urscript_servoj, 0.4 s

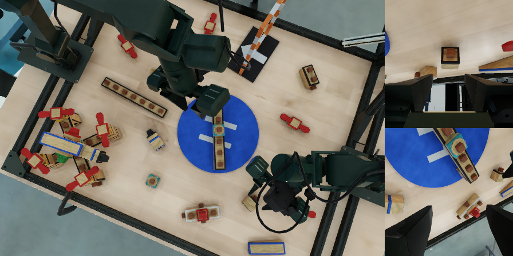R joints 5 107 96 -56 21 -79, 43 -22 199, 34 38 -86, 14 89 44, 49. L joints 20 79 24 0 -31 -36, 176 223 60, 64 -30 -70, 42 91 -1, 49. Camera 158 31 766, -14 -7 -99, -38 93 -1
servoj([0.0811, 1.8757, 1.6807, -0.9832, 0.3717, -1.3756]) # right
rq_move(99) # right
servoj([0.3560, 1.3737, 0.4191, 0.0006, -0.5341, -0.6328]) # left
rq_move(97) # left

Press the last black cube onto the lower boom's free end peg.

servoj([-0.0193, 1.3903, 1.2599, -0.8189, 0.2318, -0.9169]) # right
rq_move(96) # right
servoj([0.3680, 1.3949, 0.4137, 0.0313, -0.5295, -0.6158]) # left
rq_move(96) # left
